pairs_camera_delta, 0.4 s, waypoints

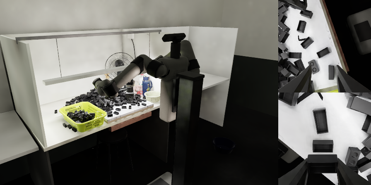R -80 76 1798, -1 94 35, -1 -35 94, 41. L -207 48 1620, 45 65 62, 39 48 -78, 37. Camera 753, 0 -94 -34

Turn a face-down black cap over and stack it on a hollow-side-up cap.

R: position x=+3 y=+9 z=+5 rotation rx=-0.2 ry=-0.1 rz=+0.0 grip=-6 | L: position x=+0 y=+0 z=+0 rotation rx=+0.0 ry=+0.0 rz=+0.0 grip=+1
